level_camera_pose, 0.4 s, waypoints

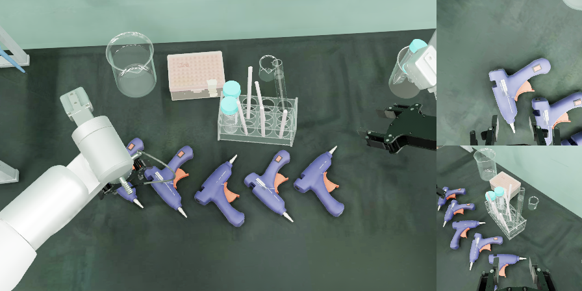R 251 822 440, -58 65 50, 66 0 75, 44. L -172 1009 419, -2 98 21, 82 -10 56, 47. Camera 1071, 0 90 44, 100 0 0
R563705360442565550566500575044 L457752355498598521582490556047

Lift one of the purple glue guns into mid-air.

R563705360442564550566500576044 L456763354497598521582490556046
